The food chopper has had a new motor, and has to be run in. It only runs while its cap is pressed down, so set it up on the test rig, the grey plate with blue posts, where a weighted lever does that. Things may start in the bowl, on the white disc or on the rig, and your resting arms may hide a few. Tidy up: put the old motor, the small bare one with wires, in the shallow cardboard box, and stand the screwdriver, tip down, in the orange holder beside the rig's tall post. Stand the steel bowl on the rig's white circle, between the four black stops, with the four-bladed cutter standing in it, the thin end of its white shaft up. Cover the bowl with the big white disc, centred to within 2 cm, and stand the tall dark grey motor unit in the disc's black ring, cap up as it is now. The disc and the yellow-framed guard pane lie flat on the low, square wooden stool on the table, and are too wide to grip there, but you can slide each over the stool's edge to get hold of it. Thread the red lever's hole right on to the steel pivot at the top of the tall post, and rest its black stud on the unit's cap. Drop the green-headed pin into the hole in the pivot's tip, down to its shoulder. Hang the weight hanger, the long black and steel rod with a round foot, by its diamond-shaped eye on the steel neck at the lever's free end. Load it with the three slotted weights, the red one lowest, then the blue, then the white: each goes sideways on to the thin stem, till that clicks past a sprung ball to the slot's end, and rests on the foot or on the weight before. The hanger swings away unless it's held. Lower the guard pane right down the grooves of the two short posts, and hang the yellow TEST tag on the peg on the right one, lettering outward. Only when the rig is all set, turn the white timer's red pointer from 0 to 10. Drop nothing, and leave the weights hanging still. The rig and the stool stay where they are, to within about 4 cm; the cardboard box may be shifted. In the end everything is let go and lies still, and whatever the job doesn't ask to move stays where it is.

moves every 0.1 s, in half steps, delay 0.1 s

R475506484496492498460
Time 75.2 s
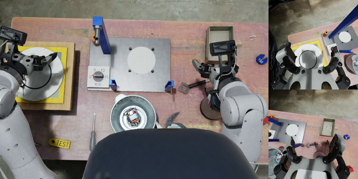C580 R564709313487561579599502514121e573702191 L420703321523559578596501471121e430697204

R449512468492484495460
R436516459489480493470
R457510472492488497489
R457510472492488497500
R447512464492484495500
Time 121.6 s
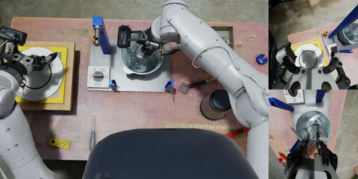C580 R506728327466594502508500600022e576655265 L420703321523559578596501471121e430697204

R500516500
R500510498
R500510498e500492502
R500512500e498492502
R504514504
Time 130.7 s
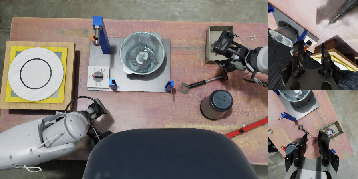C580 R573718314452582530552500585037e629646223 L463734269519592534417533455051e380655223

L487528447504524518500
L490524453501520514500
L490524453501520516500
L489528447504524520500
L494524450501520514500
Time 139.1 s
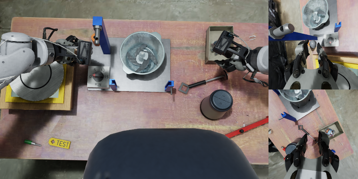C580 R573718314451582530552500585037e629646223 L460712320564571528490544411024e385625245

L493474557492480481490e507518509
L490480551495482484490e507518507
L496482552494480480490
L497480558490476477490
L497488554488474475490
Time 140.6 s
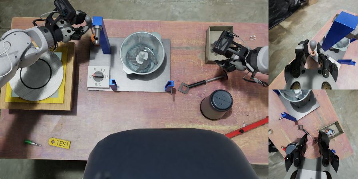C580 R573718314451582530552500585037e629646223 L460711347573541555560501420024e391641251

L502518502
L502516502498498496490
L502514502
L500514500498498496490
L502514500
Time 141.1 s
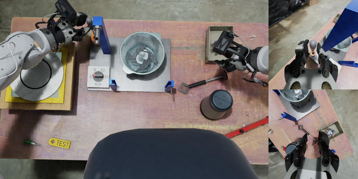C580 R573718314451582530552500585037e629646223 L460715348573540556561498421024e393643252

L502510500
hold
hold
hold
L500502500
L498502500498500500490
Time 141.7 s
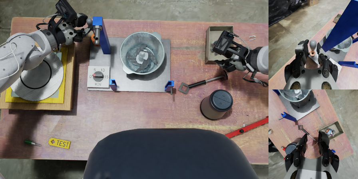C580 R573718314451582530552500585037e629646223 L460717348573539556562497421024e394644252

L498506500
L500508500
L500512500
L500514498
L500516498
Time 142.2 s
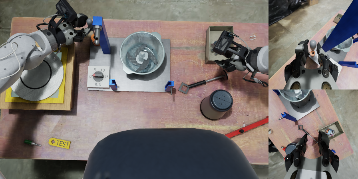C580 R573718314451582530552500585037e629646223 L460718348573539556562496422024e394645253

L500516498
L500516498
L500516498
L502516498
L500516498
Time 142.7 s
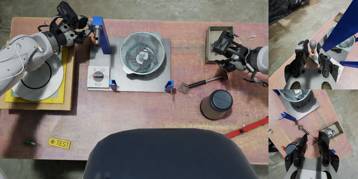C580 R573718314451582530552500585037e629646223 L460722348573539556562496422024e396647253

L500516498
L500516498
L502516498
L500516498
L500516498
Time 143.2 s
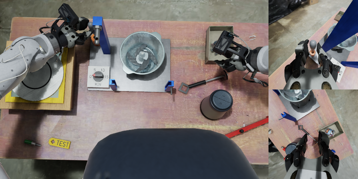C580 R573718314451582530552500585037e629646223 L460725348573539556562496422024e397649254

L500516498
L500516498
L500516498
L500516498
L500516498
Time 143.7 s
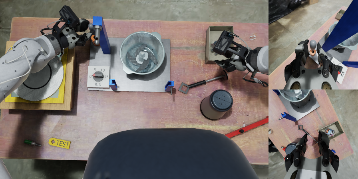C580 R573718314451582530552500585037e629646223 L460728348573539556562496422024e399651254

L500516498
L500516498
L500510498
L500504498
hold
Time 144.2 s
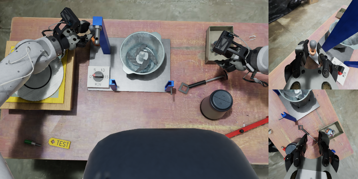C580 R573718314451582530552500585037e629646223 L460731348573540556562496422024e401653255

hold
L500502500500500502516
L500502500500500502516
L502500498500500500514
hold
hold
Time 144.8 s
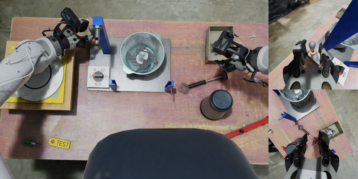C580 R573718314451582530552500585037e629646223 L460731348573540556562497422039e400652254

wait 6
L479490484
L455478468
L453478470
L452480480495494506520
L442484483489488511520
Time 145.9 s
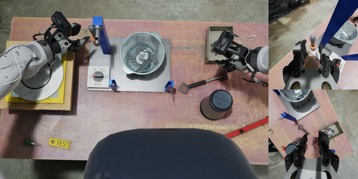C580 R573718314451582530552500585037e629646223 L452728342572541556563496422043e393648250

L429486492485482515513
L429494496482480520500
L434492502482478520500
L432492502482478520500e476482472
L434492500482478520500e480486476
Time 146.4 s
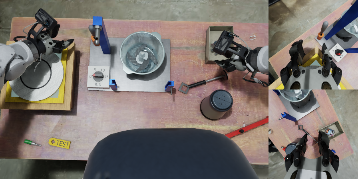C580 R573718314451582530552500585037e629646223 L434727340552562559576497435059e385639243

L434492502481478518500
L436494501482478520500
L432490504482478520500
L436492501481480518500
L440492505485480517500
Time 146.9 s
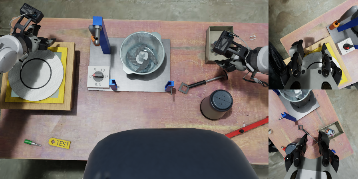C580 R573718314451582530552500585037e629646223 L416727339527580554588502453059e382635240

L460494503491486513500
L470496503489488511500
L468498501487486513500
L472496504489488513500e507506509
L486498503493494507500e504508506
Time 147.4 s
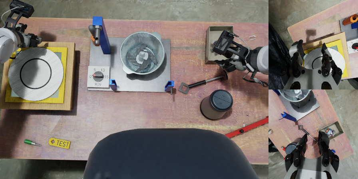C580 R573718314451582530552500585037e629646223 L405726339509588546593509465059e383633242

L488500503493492507500
L484500499491488511500
L488496503493488509500
L488498503493490509500
L486500503487486513500
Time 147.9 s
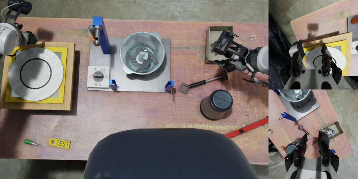C580 R573718314451582530552500585037e629646223 L401726339497592539595514473059e385634245

L486498503481482518500
L496496504489488513500
L498496504489488513500
L492500499481480518500
L501498506482478520500
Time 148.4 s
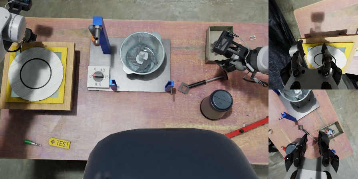C580 R573718314451582530552500585037e629646223 L398726338480595524596525484059e393634253

L502498504482480522500
L502498502480480522500
L500498504482478522500
L500498504491486513500
L500502502496496504500
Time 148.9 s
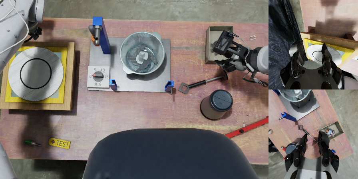C580 R573718314451582530552500585037e629646223 L398726339460592503592540496059e409637265

L494500501
hold
hold
hold
L500522498
L500542498
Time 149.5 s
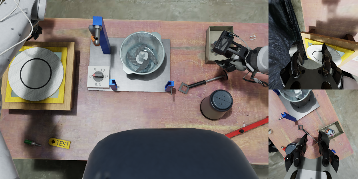C580 R573718314451582530552500585037e629646223 L397726339459591502591541497059e412638266

L502552498
L504552500
L502530482
L501510462
L496498458
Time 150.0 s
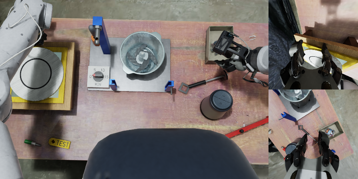C580 R573718314451582530552500585037e629646223 L398736336459591501591541498059e414643266

L498498458
L498502452
L498506448
L500500500500500500500
L500500500
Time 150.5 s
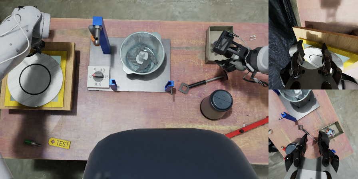C580 R573718314451582530552500585037e629646223 L397735330459591503591541498059e404639262

L500502500
L501500506
L502500504e502500502
hold
hold
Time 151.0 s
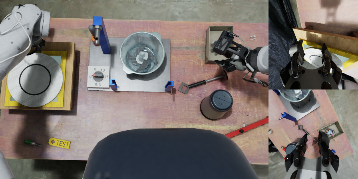C580 R573718314451582530552500585037e629646223 L398735331459591502591541498059e405640263

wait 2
L501500506
L501500512
L501500514
L501500514
L501500510
L500504504
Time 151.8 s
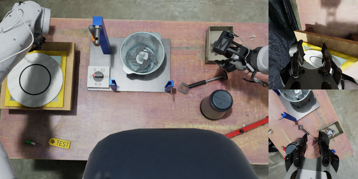C580 R573718314451582530552500585037e629646223 L398735334459591502591541498059e408641264

L500510500
L502510500
L502504502
hold
L502500496
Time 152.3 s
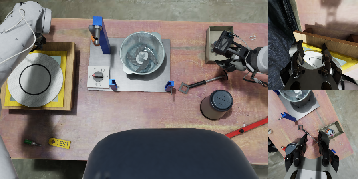C580 R573718314451582530552500585037e629646223 L397736334459591502591541498059e409642264

L501500490
L499500488
L499498490
L499498490
L499498488
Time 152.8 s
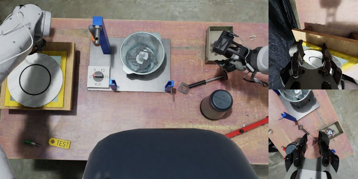C580 R573718314451582530552500585037e629646223 L398737331459591502591541498059e406641263

L499500486
L499502484
L498502482
L499502484
L499502484
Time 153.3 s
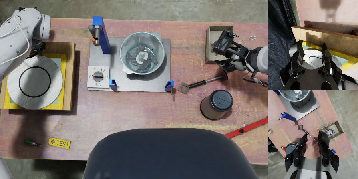C580 R573718314451582530552500585037e629646223 L398736329459591503591541498059e403639261

L499502484e492488497
L498502482e492488497
L498502482
L500502482
L500502482
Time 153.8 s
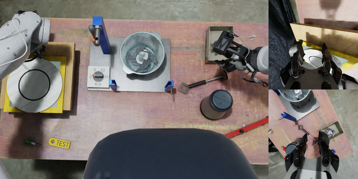C580 R573718314451582530552500585037e629646223 L397736325459591503591541498059e401638260

L498502482
L498502482
L498502482
L499502484
L499496490
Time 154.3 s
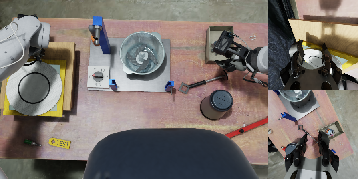C580 R573718314451582530552500585037e629646223 L397736322459591503591541498059e398637258

L499492494
L500488498
L500488500
L500492502
hold
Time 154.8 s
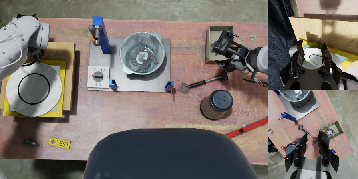C580 R573718314451582530552500585037e629646223 L397734321459591502591541498059e397636258

L500498496
L499498490
L499498486
L499498488
L499498488
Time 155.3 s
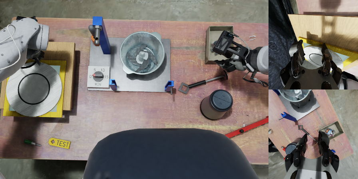C580 R573718314451582530552500585037e629646223 L397734319459591502591541498059e396635257

L499500488
L499500486
L499500486
L499500490
L499498490
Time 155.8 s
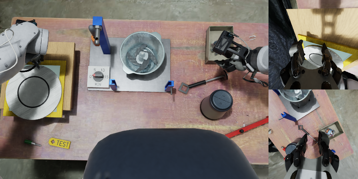C580 R573718314451582530552500585037e629646223 L397734316459591502591541498059e394634255

L499498488
L499500486
L501500486
L501500486
L499500488
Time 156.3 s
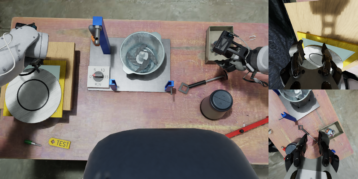C580 R573718314451582530552500585037e629646223 L397734313459591502591541498059e392634253

L499500488
L499498486
L499498490
L500500496
hold
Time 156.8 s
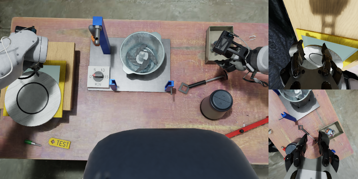C580 R573718314451582530552500585037e629646223 L397734310459591502591541498059e390633251

hold
hold
L491468511502500496471
L484436521503498492471
L461454533512490481481
L445490533518486472495
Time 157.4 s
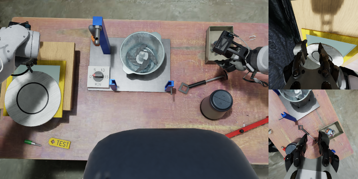C580 R573718314451582530552500585037e629646223 L395728313464593504593536499033e388631249

L449504514511486483500
L453506516509488483500
L450510526514488473500
L447506517511486483500
L449506510511486483500
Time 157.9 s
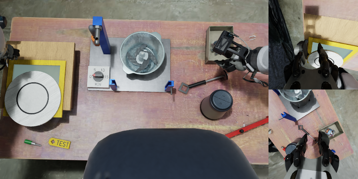C580 R573718314451582530552500585037e629646223 L382729319483598512598515512030e382632241

L451510518516488473500
L428510506518482472500
L437512495518482470500
L446512484518484470500
L448512474518484472500
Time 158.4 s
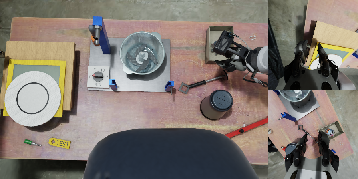C580 R573718314451582530552500585037e629646223 L371731321507596525596487524030e379634235

L455510462518484470500
L460510453518484470500
L465512439518486472500
L470512430518486472500
L480510454509490485500
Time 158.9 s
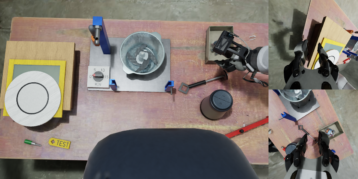C580 R573718314451582530552500585037e629646223 L363733310529585544585456529030e375636225

L484512453509492485500
L491506445518492474500
L477512444507492485500
L479514446507490485500
L491506445518488474500
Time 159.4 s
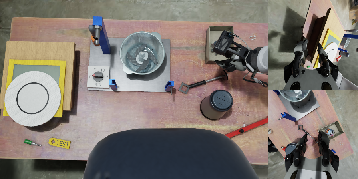C580 R573718314451582530552500585037e629646223 L360734299539573556573439529030e373636218

L483516447507492485500e498520482
L491516447507492485500e500524480
L503504444518490472500
L507516419514488471500
L513518423516488473500
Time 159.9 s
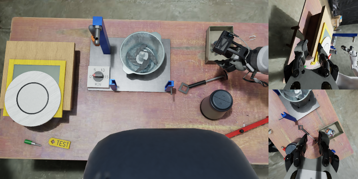C580 R573718314451582530552500585037e629646223 L359735285548554569555420524030e373643212

L510512451509492483500
L511502445514488481500e513548421
L522502434516486477500
L521502446514488479500e524548426
L528502449512488481500e528542429
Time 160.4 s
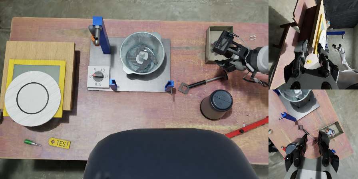C580 R573718314451582530552500585037e629646223 L366737273551537577538409518030e376654197

L536498455514488479500
L544498456512490479500
L547500460512490481500
L553498459514490481500e545536438
L553500459512490481500
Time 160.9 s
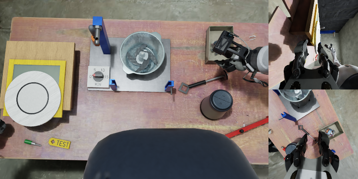C580 R573718314451582530552500585037e629646223 L376737261549519585519402510030e384663182

L532498475507494487500
L526496480507496489500
L527496482507496489500e539528469
L526500480505494492500e543528468
L517496487507494493500
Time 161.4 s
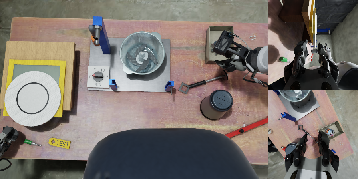C580 R573718314451582530552500585037e629646223 L386737254547508588507400505030e393669172

L515496489505496494500
L511498491504496496500
L509498491504498496500e527518488
L509500493e531522489
L504498496504496498500
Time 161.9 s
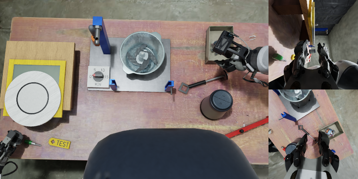C580 R573718314451582530552500585037e629646223 L390737251545503589502400502030e399673168

L506496496504496496500
L508498495
L504498498
Le510508499
Le510508499
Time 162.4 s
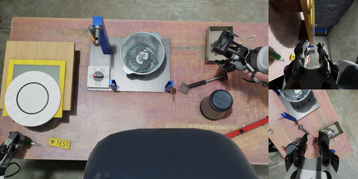C580 R573718314451582530552500585037e629646223 L391737250544500590500400501030e402674167

hold
hold
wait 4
L511502517500508500500
L521502530500514500500
L519500535502514500500
